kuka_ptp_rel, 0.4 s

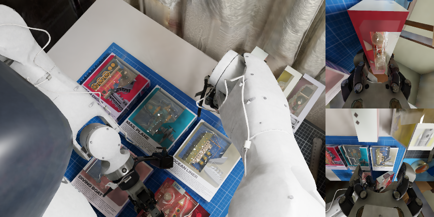R joints 36 -78 -55 -79 68 33 44, 490 -136 190, 9 0 -100, 0 -100 0, 105. L joints 8 -73 34 -102 -64 0 -5, 194 -134 97, -19 -80 -56, -2 -57 82, 41. Camera 154 -188 1092, 26 20 -94, 60 -80 0

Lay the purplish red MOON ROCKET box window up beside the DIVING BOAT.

R: GRIP(105.1)
L: PTP_REL {A1 -0.16, A2 -0.20, A3 -0.05, A4 0.51, A5 -0.40, A6 0.02, A7 -1.03}
L: GRIP(105.3)
